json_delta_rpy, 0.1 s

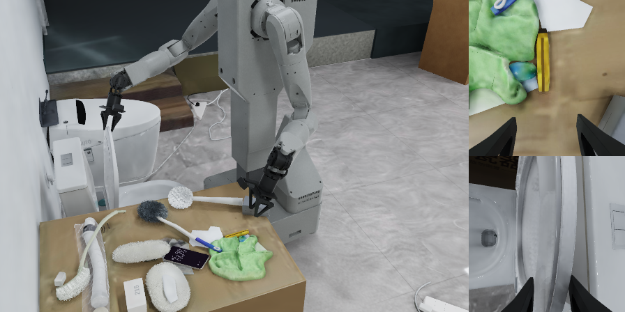R 663 -115 792, 44 45 -77, 89 -12 44, 31. L 333 591 732, 47 2 -88, -23 -96 -15, 53. Base. Head 9 58. Camera 976 1650 1814, -39 -73 -56, -88 47 0

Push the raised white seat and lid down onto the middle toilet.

{"right": {"position": {"x": -12.6, "y": 2.4, "z": -2.7}, "rotation": {"roll": -0.5, "pitch": -1.8, "yaw": 0.2}}, "left": {"grip": 0.61}}
